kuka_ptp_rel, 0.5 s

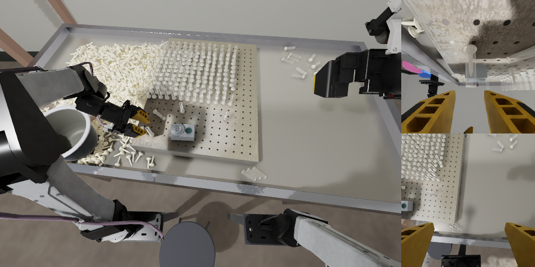R joints -13 76 99 -83 -6 -11, 275 -279 367, 50 -1 -86, -2 -100 0, 94. L joints 17 113 76 -74 42 -60, 306 209 127, -5 -70 -71, 100 -8 0, 36. Camera 54 2 608, 43 2 -90, 2 -100 -1

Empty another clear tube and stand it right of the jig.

L: PTP_REL {A1 -0.19, A2 1.12, A3 -2.24, A4 3.47, A5 0.09, A6 -0.31}
L: GRIP(36.3)
